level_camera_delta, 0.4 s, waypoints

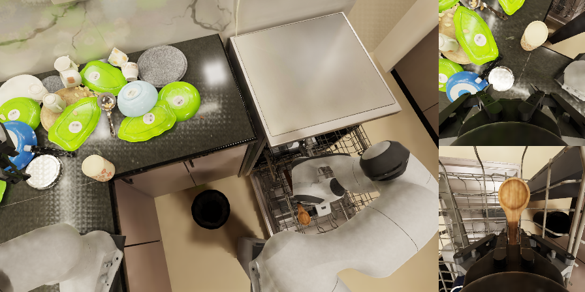R 389 1202 136, -14 99 -4, -95 -14 -27, 23. L -611 716 189, 1 100 1, 61 1 -80, 85. Camera 901, 0 94 33, 100 0 0

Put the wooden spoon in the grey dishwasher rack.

R499504500500500500477 L500500500500500500500
